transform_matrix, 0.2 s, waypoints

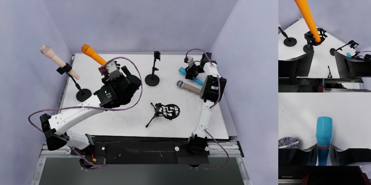R 547 -372 18, 41 49 -77, 77 -63 1, 37. L 300 105 343, 94 27 -22, 33 -87 36, 74. Camera -156 9 966, 50 0 -87, 0 -100 0
right matrix: 0.481 0.775 0.410 0.547 0.602 -0.632 0.488 -0.372 0.638 0.012 -0.770 0.018; gripper: 0.037
left matrix: 0.098 0.333 0.938 0.300 0.414 -0.871 0.266 0.105 0.905 0.362 -0.223 0.343; gripper: 0.074

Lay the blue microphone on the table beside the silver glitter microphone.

right matrix: 0.491 0.782 0.385 0.540 0.612 -0.624 0.486 -0.372 0.620 -0.003 -0.785 0.009; gripper: 0.000
left matrix: -0.072 0.529 0.845 0.325 0.477 -0.726 0.495 0.152 0.876 0.439 -0.200 0.361; gripper: 0.075
